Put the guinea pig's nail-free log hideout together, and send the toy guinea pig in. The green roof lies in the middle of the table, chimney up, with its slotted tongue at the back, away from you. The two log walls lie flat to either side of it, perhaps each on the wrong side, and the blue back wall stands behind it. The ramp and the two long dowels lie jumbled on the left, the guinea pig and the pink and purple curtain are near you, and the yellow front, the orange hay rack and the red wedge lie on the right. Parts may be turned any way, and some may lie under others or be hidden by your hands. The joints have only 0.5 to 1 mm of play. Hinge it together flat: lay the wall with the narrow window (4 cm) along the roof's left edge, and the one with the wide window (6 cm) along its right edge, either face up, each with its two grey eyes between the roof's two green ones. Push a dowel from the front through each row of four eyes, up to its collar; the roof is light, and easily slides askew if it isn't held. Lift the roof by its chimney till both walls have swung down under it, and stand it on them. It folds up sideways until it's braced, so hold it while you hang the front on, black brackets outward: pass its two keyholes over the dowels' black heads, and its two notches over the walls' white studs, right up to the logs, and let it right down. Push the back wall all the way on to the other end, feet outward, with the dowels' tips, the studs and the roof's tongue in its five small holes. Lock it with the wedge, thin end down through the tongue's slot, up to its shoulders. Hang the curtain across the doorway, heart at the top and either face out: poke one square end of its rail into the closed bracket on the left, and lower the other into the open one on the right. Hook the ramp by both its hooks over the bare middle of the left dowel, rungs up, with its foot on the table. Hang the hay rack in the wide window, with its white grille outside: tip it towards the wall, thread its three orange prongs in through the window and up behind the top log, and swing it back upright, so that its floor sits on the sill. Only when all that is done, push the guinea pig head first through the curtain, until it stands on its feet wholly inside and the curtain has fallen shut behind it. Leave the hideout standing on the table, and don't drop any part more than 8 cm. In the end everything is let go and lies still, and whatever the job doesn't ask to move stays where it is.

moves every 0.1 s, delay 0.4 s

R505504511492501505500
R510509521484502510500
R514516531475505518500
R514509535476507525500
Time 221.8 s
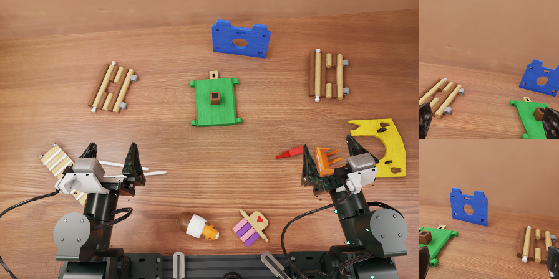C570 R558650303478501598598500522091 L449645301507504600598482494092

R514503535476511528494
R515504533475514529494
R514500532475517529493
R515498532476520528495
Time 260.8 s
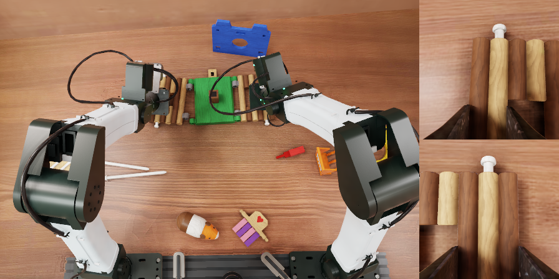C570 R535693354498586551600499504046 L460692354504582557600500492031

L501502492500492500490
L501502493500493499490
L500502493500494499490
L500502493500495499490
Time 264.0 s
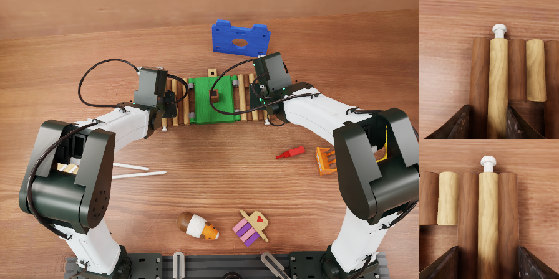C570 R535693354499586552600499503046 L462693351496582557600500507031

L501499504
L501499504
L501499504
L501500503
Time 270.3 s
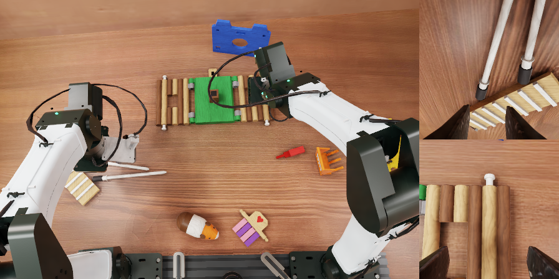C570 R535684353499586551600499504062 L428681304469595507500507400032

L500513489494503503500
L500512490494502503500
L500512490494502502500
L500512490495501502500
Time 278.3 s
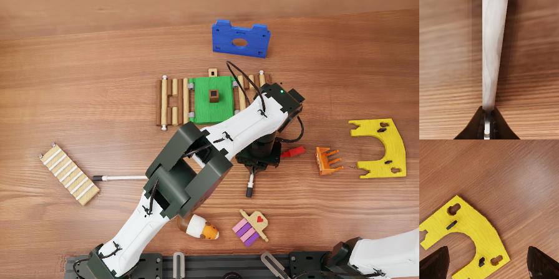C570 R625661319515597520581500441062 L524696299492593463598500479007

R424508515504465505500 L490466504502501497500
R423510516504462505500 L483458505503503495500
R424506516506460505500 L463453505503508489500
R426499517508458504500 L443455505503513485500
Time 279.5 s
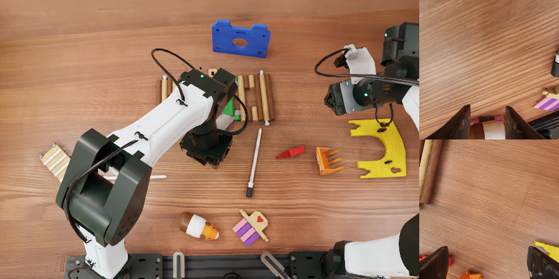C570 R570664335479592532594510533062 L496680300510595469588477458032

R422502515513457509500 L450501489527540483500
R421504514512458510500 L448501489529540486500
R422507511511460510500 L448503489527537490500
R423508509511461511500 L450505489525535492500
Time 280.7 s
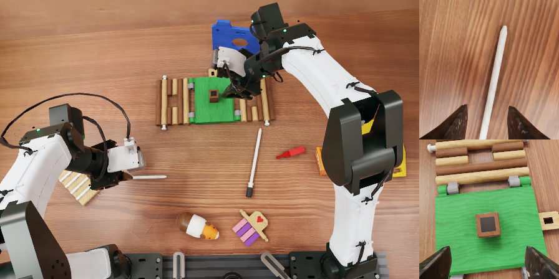C570 R506676351438578503506501600059 L449684296537593505516499401035

R493507491498498502500 L502502492
R494507491498498501500 L502502492
R494507489497498501500 L502501494
R495508488497498501500 L501500497
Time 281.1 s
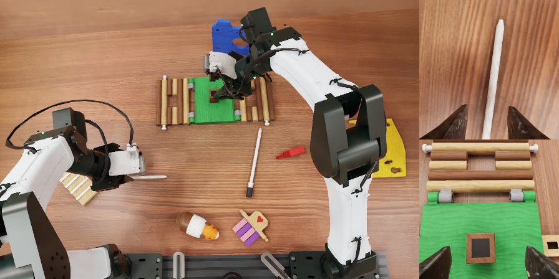C570 R501681352435576501499498600059 L449687296537593505511500401035

R495507490497498501500 L500498499
R496503493 L500497501
R497500497 L500498501
hold
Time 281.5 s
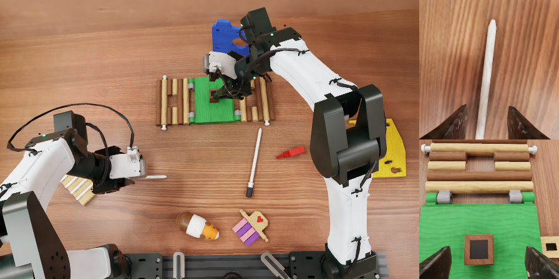C570 R501681352435576501499498600059 L449688294539592503510499400035

hold
hold
hold
R500503500 L500502500
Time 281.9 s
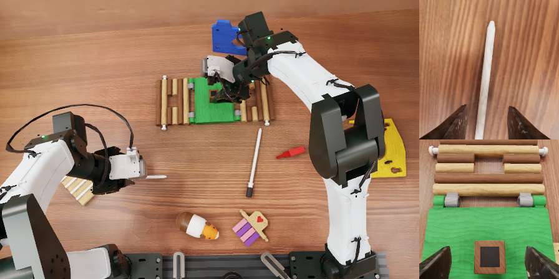C570 R500682350434575499497499600059 L449688294539592504510500400035

R499505500 L501504501500501500500
R498509501 L501508502500503500500
R498511502 L502512501499504500500
R498513501 L503514499498504499500
R499513501 L503514498497504499500
R499511501 L503513498498504499500
R499511501 L503513499498505499500
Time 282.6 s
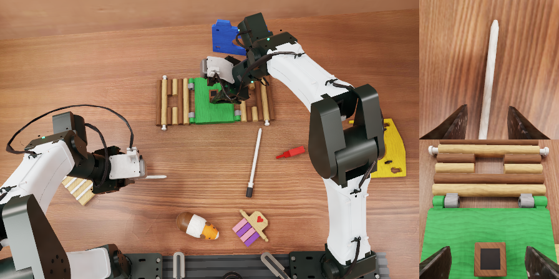C570 R499683350434575499497499600059 L449688295538592506509503400035

R499511501499500500500 L504513498498505499500
R499510501 L504511498498504499500
R499507501 L504508497498503499500
R499503502 L504506497497502499500
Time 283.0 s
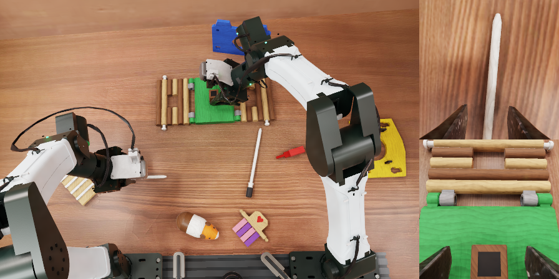C570 R499686350434575499497499600059 L449692295539592505507503400035

R499501502 L504505497497502500500
R499501502 L503505498498502500500
R499501502 L503504498
L502504498
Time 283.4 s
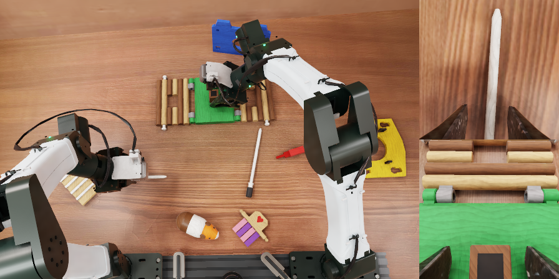C570 R499689350434575497497500600059 L449693295539592505505503400035

L501502499
R500498502
R500498502
R500498502
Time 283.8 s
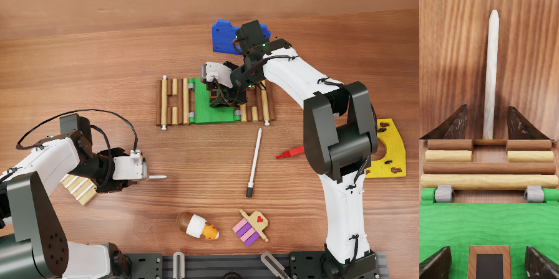C570 R498689350434575498497500600059 L449694295539592503504502400035

R500498502
R500498502
R500498502
R500498502501500500460 L500500500500500500465
R500498502501500500460 L500500500500500500465
R500498502501500500463 L500500500500500500489
R500498501500500500475 L500500500500500500494
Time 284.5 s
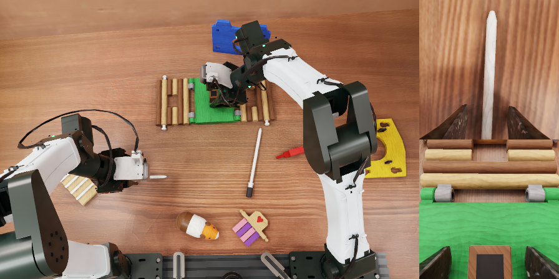C570 R498690350434575497496501600059 L450695295540592502503501400035

R500498501500500500475 L500500500500500500494
R500498501501500500475 L500500500500500500494
R500498501
hold
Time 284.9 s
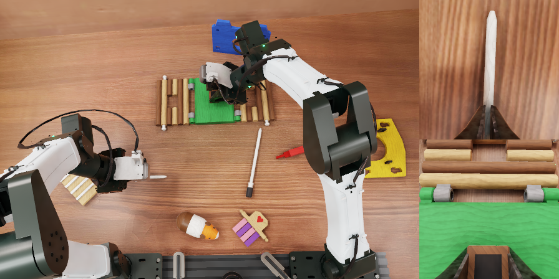C570 R498690350434575497497500600026 L450695295540592502503501400007

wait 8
L510482505500496502494
L521464509500492505494
R500500501 L531459516498480510494
R500501501 L535461524496469514494
L532475518492458515494
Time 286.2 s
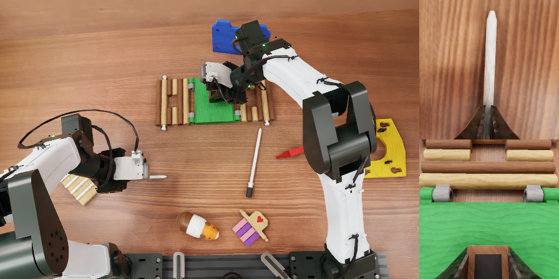C570 R498690350434575497497500600026 L450695295540592502503501400007

L525485513492451516494
L518490512496447516494
L515492514501445515494
L514493516506445512494
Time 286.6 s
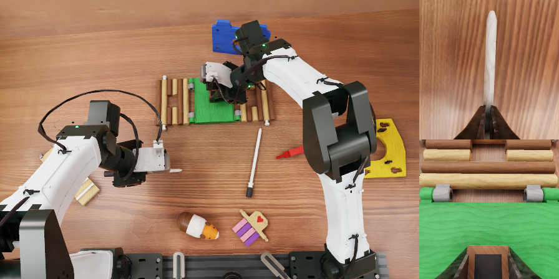C570 R498690350434575497497500600026 L463685297530595501511497401007

L514493521511445509494
L513495521514445505494
L513497519516446502494
L512502516516448498494
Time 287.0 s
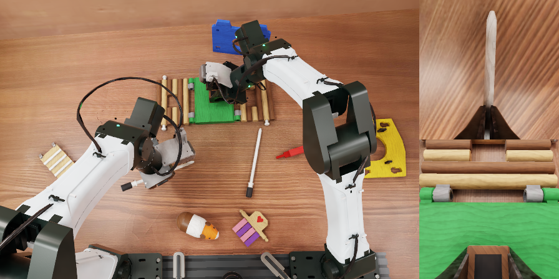C570 R498690351434575498497500600026 L472686297513599502551495414007

L510507511515449496494
L508511509514453494494
L507514508513457493494
L504515508511464493494
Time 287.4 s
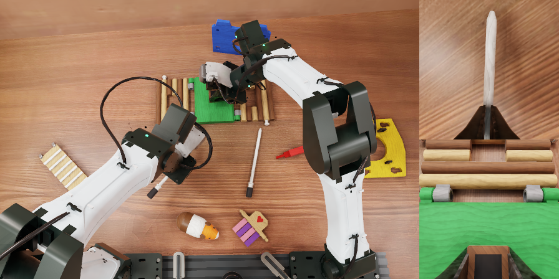C570 R498690351434575498497500600026 L479686303505598519583507445007

L504515509509469493494
L499508513507478495494
L496502517505484497494
L492501515503490500494
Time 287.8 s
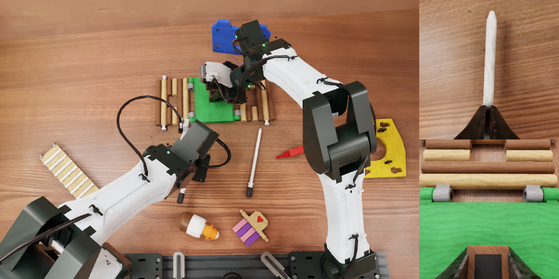C570 R498690351434575498497500600026 L485690306502594534598505481007

L492503513502493501494
L494499513503494500494
L494497512503495500494
L494497510502495501494
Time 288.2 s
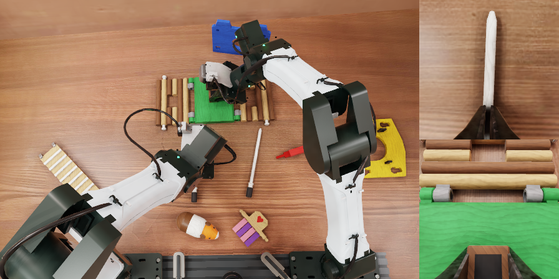C570 R498690351434575498497500600026 L487694308500593538600500498007

L494497509502495501494
L495497509502495501494
L495497509502495501494
L495497508502496501494
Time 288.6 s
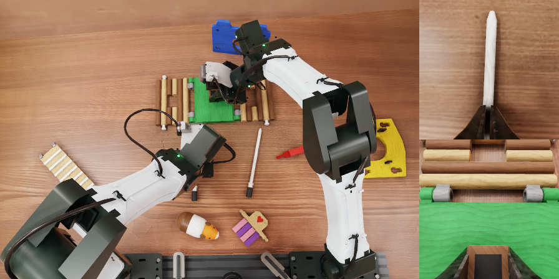C570 R498690351434575498497500600026 L487694309500592539600500500007

L496497505502497500494
L499497503
L500497502
L501497502
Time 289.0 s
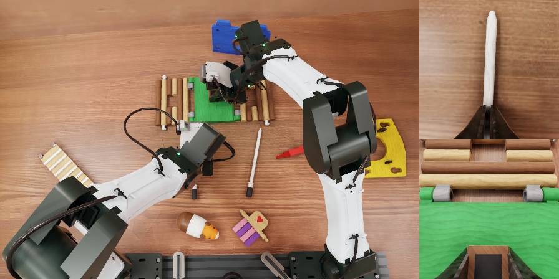C570 R498690351434575498497500600026 L486695310499592539600500502007

L501497502
L501498502
L501498501
L502498501
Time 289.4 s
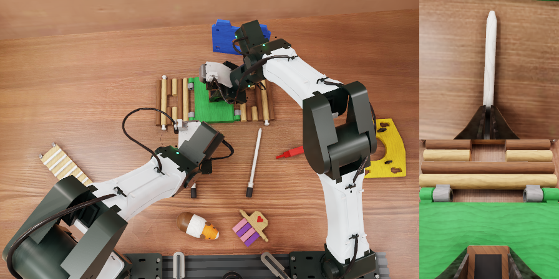C570 R498690351434575498497500600026 L485694311498592540600501504007

L502498501
L502498501
L502498501
L502498501
L502498501
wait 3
L501499501
L501499502
L500499504
L499499505
L499500505
L499501504
L499502503
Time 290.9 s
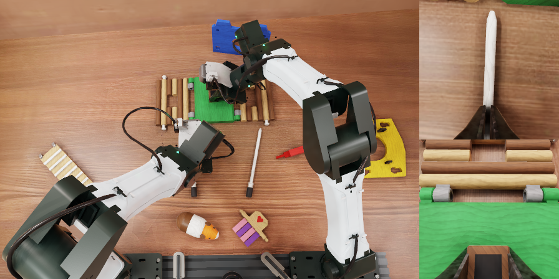C570 R498690351434575498497500600026 L485694312498591540600501504007

L498503502
L498505500
L498506499
L499506498498502501494
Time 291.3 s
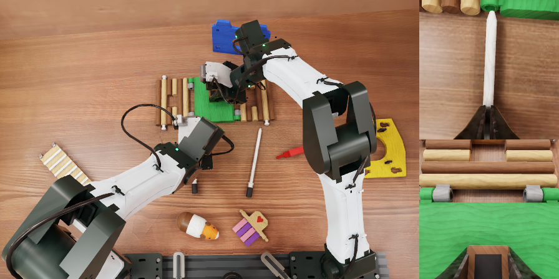C570 R498690351434575498497500600026 L485692314498591542600500505007

L499506498498502501494
L499506497498502501494
L498506497
L498506497
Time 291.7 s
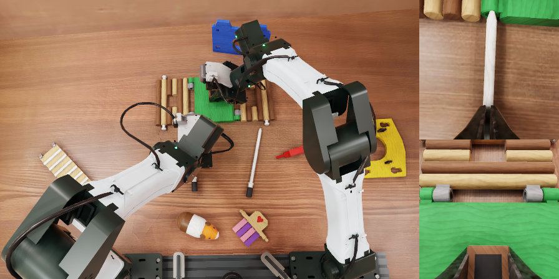C570 R498690351434575498497500600026 L485692314498591542600499505007

L498505497
L499504497
L499503498
L499502498
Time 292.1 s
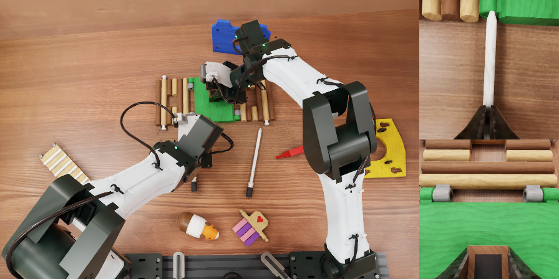C570 R498690351434575498497500600026 L485692315499591542600500504007

L499502498
L499501498
L499501498
L499501498
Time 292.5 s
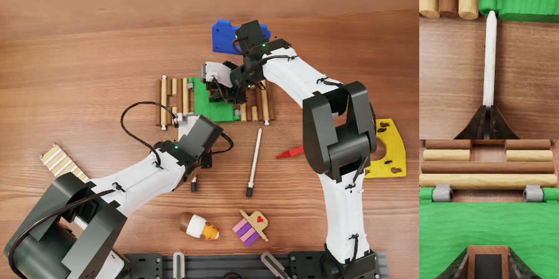C570 R498690351434575498497500600026 L485693314499591541600500504007

L499502498
L499502498
L499501498
L499501499
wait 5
L499500501
hold
L499501501
L498501501499499500494
L498502501
L498501501
hold
hold
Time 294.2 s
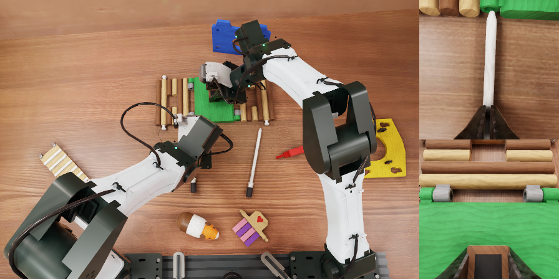C570 R498690351434575498497500600026 L485693314498591541600500504007

hold
hold
hold
hold
L501499501
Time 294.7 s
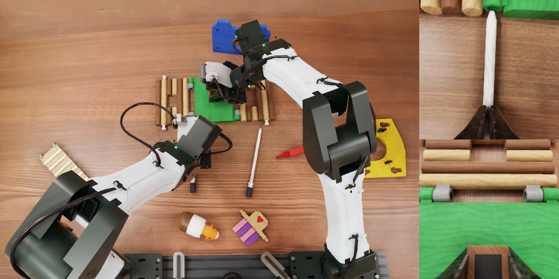C570 R498690351434575498497500600026 L484694314498591540600500504007

L501499502
L501499502
L501499502
L502498502
L502498502
L502498503
L501499502
L501499502
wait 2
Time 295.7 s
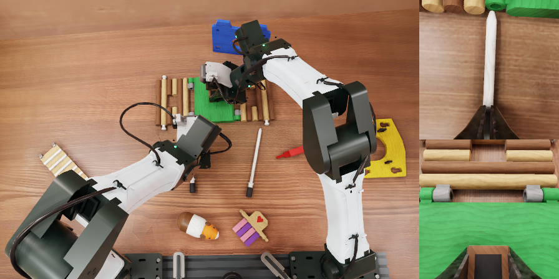C570 R498690351434575498496500600026 L484694314498592540600500504007

L499500502
L499500502500500501494
L499500503
L500500504501500502494
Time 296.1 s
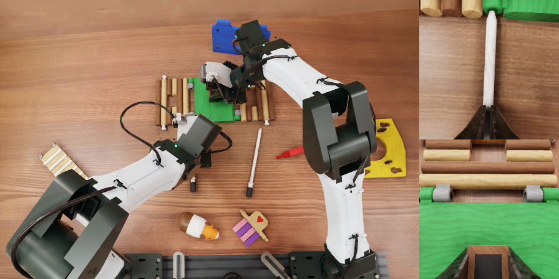C570 R498690351434575498496500600026 L485694315498592540600500504007

L500500504
L499500503
L499500502
hold
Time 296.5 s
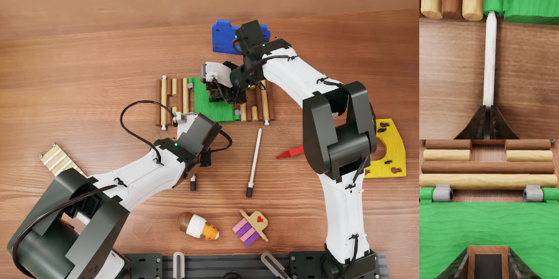C570 R498690351434575498496500600026 L485694315498592540600500505007

L498500501
hold
hold
hold
hold
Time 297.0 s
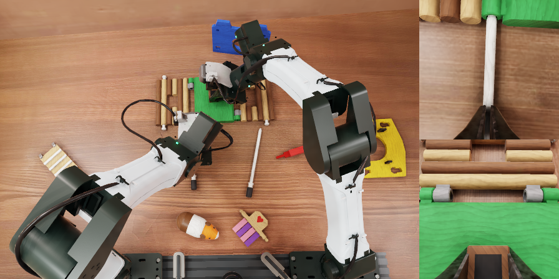C570 R498690351434575498496500600026 L485694316498592540600501505007

L499500502
L500500504
L500500509
L499500513
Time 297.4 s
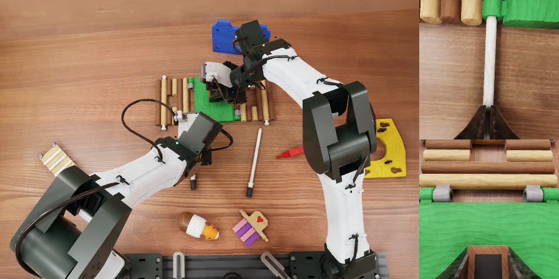C570 R498690351434575498496500600026 L485694316497591540600501505007

L499500516
L499500517
L499500513
L499500511
L500501510
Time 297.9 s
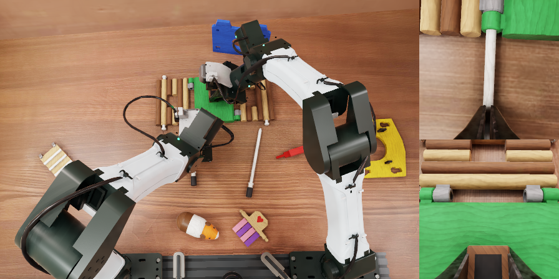C570 R498690351434575498496500600026 L485694319496591541600503505007

L500501510
L500501507
L500500507
L500501508
